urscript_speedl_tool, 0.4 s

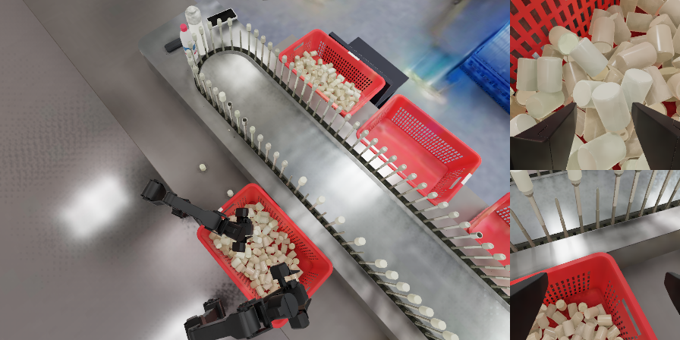R 158 932 -91, 73 63 29, 36 1 -93, 86. L -13 1227 110, 63 77 -2, -8 3 -100, 40. Camera 1342, 1 95 31, 100 -1 0

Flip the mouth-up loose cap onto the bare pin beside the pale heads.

speedl(in_tool([0.000, 0.000, 0.000, 0.00, 0.00, 0.00]), a=5) # right
rq_move(0) # right
speedl(in_tool([0.001, -0.160, -0.195, 0.25, 0.04, -0.08]), a=5) # left
rq_move(136) # left
